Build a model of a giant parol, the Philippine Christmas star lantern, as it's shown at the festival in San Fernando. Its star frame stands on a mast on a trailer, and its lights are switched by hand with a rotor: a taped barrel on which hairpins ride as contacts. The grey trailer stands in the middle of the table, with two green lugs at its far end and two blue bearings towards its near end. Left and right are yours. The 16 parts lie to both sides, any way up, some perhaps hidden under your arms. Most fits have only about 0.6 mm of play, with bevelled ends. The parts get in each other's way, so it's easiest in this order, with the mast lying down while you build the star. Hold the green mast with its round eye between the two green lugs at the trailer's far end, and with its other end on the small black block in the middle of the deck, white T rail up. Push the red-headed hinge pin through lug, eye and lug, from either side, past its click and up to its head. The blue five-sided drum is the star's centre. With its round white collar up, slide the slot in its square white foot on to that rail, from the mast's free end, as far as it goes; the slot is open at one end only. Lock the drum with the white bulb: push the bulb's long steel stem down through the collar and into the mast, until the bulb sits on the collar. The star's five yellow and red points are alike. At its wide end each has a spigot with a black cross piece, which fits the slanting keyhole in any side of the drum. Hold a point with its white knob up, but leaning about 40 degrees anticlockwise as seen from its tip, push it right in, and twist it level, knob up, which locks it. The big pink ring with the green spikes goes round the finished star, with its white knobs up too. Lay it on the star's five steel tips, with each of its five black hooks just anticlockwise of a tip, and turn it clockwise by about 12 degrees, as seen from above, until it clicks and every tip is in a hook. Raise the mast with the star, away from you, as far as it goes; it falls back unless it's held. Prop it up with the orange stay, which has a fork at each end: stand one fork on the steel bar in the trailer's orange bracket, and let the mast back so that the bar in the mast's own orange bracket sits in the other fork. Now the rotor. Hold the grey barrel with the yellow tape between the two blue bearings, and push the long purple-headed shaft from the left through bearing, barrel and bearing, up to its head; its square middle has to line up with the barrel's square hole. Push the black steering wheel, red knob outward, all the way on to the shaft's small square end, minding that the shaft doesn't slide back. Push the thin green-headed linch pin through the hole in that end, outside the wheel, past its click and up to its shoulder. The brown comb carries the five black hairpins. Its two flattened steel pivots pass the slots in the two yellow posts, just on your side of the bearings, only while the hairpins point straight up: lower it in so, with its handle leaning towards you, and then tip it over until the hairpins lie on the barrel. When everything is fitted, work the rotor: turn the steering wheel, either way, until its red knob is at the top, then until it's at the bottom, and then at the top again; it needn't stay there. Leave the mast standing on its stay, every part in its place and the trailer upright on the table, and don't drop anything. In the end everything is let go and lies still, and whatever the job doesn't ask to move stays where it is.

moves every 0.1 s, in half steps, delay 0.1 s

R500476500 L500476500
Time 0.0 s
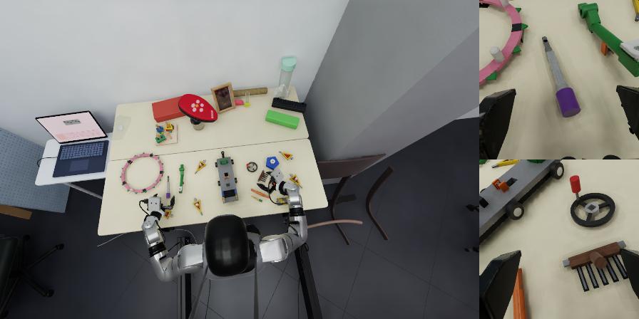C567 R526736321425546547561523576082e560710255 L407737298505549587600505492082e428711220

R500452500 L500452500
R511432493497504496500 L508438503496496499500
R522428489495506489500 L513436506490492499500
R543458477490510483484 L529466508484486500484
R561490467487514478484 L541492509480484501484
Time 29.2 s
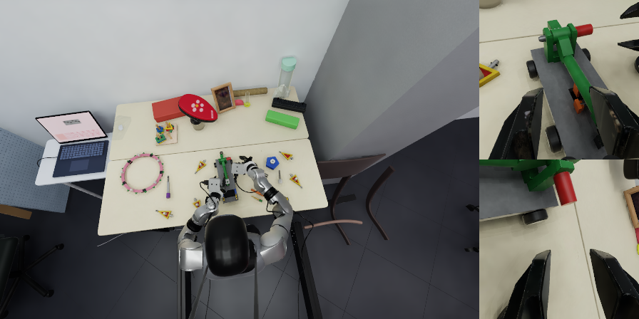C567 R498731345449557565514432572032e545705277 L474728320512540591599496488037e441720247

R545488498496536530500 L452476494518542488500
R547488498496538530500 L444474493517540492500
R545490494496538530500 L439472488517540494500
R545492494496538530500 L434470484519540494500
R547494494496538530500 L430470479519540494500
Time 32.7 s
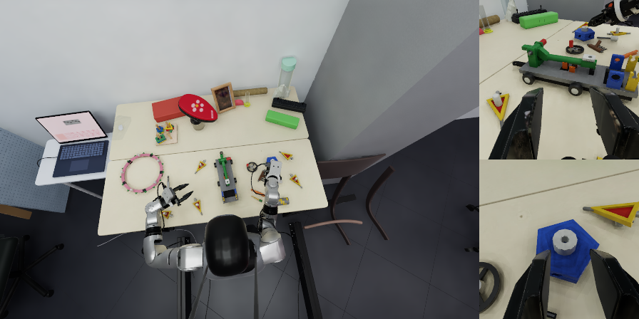C567 R542732339514550585599499484032e530721263 L443717303581514557558500419037e420703234

hold
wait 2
R499512510
R500520518
R499522520
R501516520
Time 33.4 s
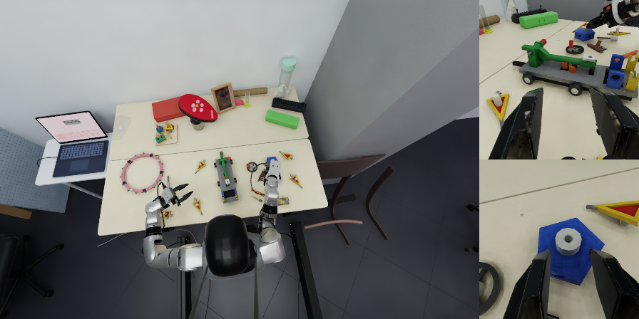C567 R541735341514551585599500484032e530720263 L443717303581514557558500419037e420703234

R506510519
R506508517
R508504513
R508504513
R508504515
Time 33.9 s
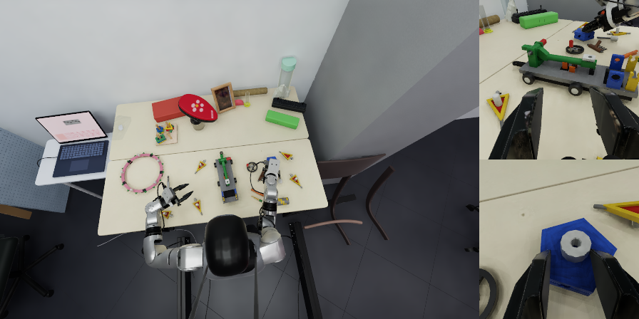C567 R540738343513551585599500485032e530720264 L443717303581514557558500419037e420703234

R508504517
R508502513
R507502507
R508500501
R506500501
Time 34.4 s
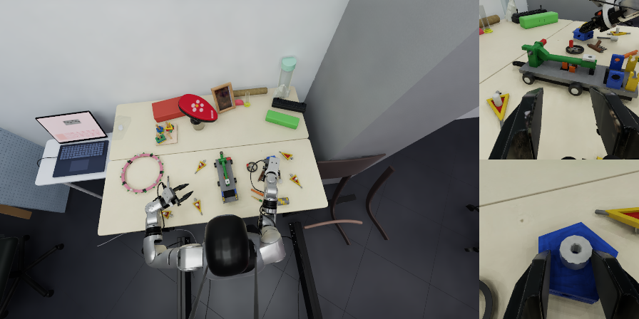C567 R541738346513550586599500485032e531719266 L443717303581514557558500419037e420703234

R506502501
R506502501500502498468
R506502499500502498468
R504500499500500500477
R502500498500500500477
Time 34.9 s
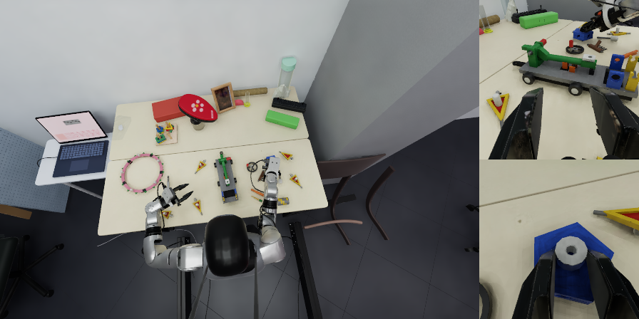C567 R541738346513550586599500485024e531719266 L443717303581514557558500419037e420703234

R502500498500500500477
hold
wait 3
R500484500
R498468500
R491442495504490501490
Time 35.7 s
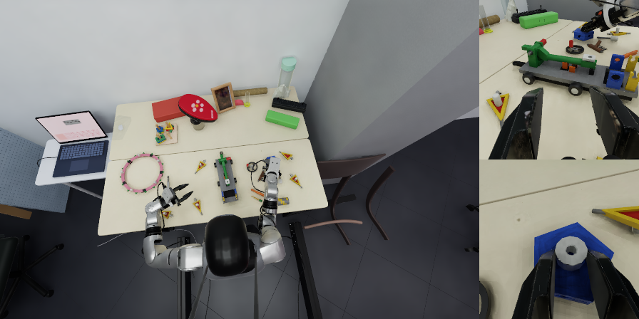C567 R542738345513551585599500485024e531719266 L443717303581514557558500419037e420703234

R483422492510482499490
R468424484516468500490
R450436478520460503490
R446442477520456503490
R444442479522454501490
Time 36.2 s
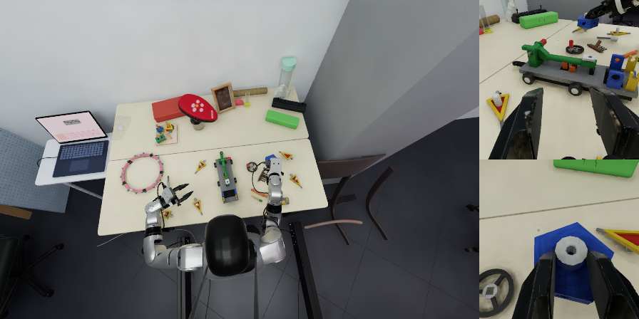C567 R538725342499545589600500501024e536719264 L443717303581514557558500419037e420703234

R446448479520454501490
R446454477520454501490
R446456477518454500490
R447460475518452500490
R449464473516452500490
